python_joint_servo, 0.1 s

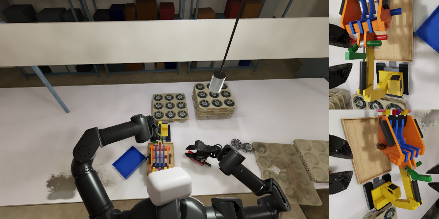R joints -15 -66 8 -141 -37 56 39, 416 -156 237, 39 60 -70, 92 -34 22, 24. L joints -126 28 -110 -100 -113 -53 38, 504 27 319, 21 -27 -94, 97 -3 23, 30. Camera -57 16 1258, 64 -3 -77, -5 -100 0
right.servo_j([-0.261, -1.146, 0.139, -2.458, -0.640, 0.976, 0.683])
right.gripper.move(0.024)
left.servo_j([-2.207, 0.487, -1.925, -1.753, -1.974, -0.932, 0.660])
left.gripper.move(0.030)

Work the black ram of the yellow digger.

left.servo_j([-2.198, 0.481, -1.926, -1.749, -1.974, -0.931, 0.652])
